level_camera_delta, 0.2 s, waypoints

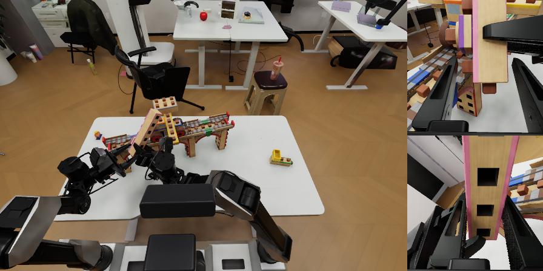R -230 553 394, -70 -6 71, 48 69 54, 31. L -258 569 380, 72 -4 70, 70 7 -71, 54. Camera 804, 1 78 63, 100 -1 0

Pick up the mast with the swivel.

R500501500501500501469 L477500477499498500502
